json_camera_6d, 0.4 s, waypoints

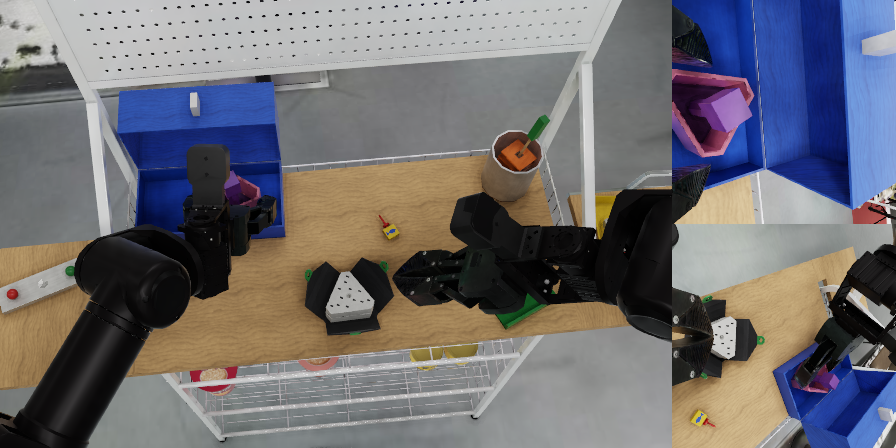R 85 70 896, -67 12 73, 32 -84 43, 0. L -152 -41 1083, 3 -33 94, 100 2 -2, 83. Camera 1100, 0 -43 -90
{"right": {"position": [0.085, 0.070, 0.896], "rotation": [-0.666, -0.523, -0.532, 0.319, -0.844, 0.430], "gripper": 0.000}, "left": {"position": [-0.152, -0.041, 1.083], "rotation": [0.015, -0.943, -0.334, 1.000, 0.022, -0.019], "gripper": 0.083}}

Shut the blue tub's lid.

{"right": {"position": [0.088, 0.068, 0.924], "rotation": [-0.643, -0.470, -0.605, 0.216, -0.869, 0.446], "gripper": 0.000}, "left": {"position": [-0.155, -0.042, 1.040], "rotation": [0.014, -0.942, -0.334, 1.000, 0.022, -0.019], "gripper": 0.084}}
